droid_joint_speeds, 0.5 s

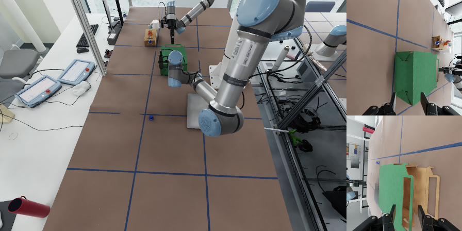R joints 49 -74 75 12 141 96, 437 -282 135, -5 80 -60, 5 -60 -80, 50. L joints -36 -113 -98 -149 -123 -93, 412 88 187, 4 -69 -72, 5 -72 69, 55. Camera 378 1109 1013, 2 -58 -82, -100 -4 -1

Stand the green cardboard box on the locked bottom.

[-0.01, 0.01, -0.03, 0.02, -0.01, 0.00, 0.43, 0.00, 0.00, 0.00, 0.00, 0.00, 0.00, 0.38]
